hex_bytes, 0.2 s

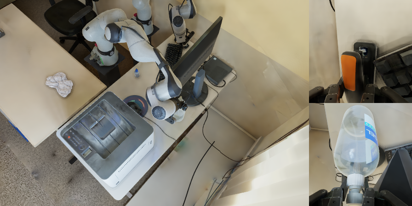R 162 1235 653, 38 73 57, -84 0 55, 32. L 231 1410 1300, 20 91 37, -63 40 -67, 35. Camera 1449, 0 89 46, 100 0 0

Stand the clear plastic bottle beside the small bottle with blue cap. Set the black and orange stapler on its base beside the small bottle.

800800800800800800FFA800800800800800800FF4
